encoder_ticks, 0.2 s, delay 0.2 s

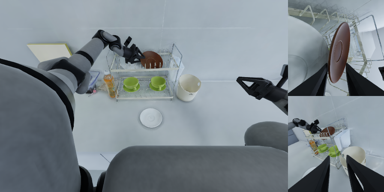R joints 25 35 63 -124 60 44 -70, 433 -368 286, 71 70 6, 69 -67 -28, 30. L joints -56 23 -24 -58 85 63 -14, 669 77 272, 38 -78 -50, -29 -61 73, 33. Torso joints 689. Base. Camera 63 61 563, 70 1 -72, 0 -100 0
2331,2445,2763,635,2729,2545,1249,30,1406,2305,1774,1384,3015,2769,1885,33,689,0,0,2048

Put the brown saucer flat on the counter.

2331,2445,2763,635,2729,2545,1249,30,1410,2307,1774,1378,3021,2766,1894,0,689,0,0,2048
